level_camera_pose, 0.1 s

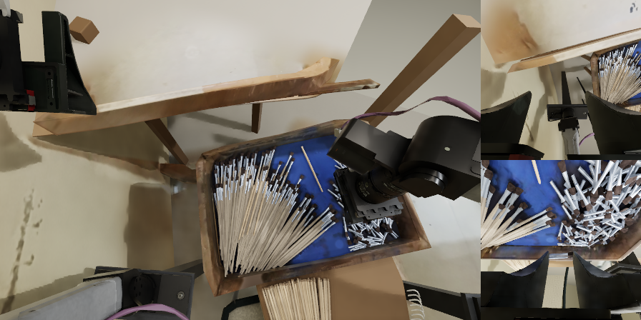R 226 493 54, 0 100 -4, 98 1 17, 38. L -257 258 180, 4 88 48, 100 0 -8, 87. Camera 577, -3 94 34, 100 3 0
R556623264500600496598501517038 L436564295504588548600500492087

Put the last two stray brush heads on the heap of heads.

R561621275498600500598502519031
